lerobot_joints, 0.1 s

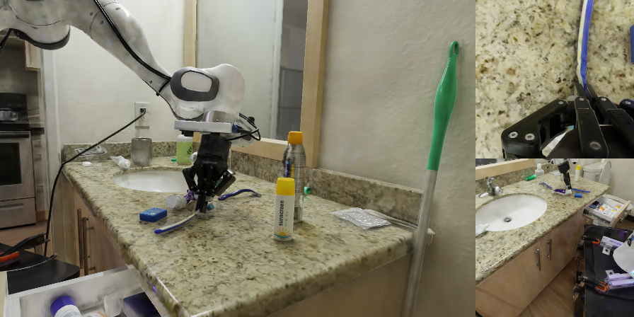R joints -11 45 -47 -100 12 117 -62, 317 -506 20, -42 0 -91, -1 100 0, 7. Camera -278 -844 235, 91 39 -15, 40 -92 3
{"j1.pos": -11.1, "j2.pos": 44.8, "j3.pos": -46.5, "j4.pos": -99.9, "j5.pos": 12.1, "j6.pos": 117.1, "j7.pos": -61.6, "grip.pos": 8}

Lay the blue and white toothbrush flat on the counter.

{"j1.pos": -10.7, "j2.pos": 44.1, "j3.pos": -47.0, "j4.pos": -100.5, "j5.pos": 11.7, "j6.pos": 116.7, "j7.pos": -61.4, "grip.pos": 5}
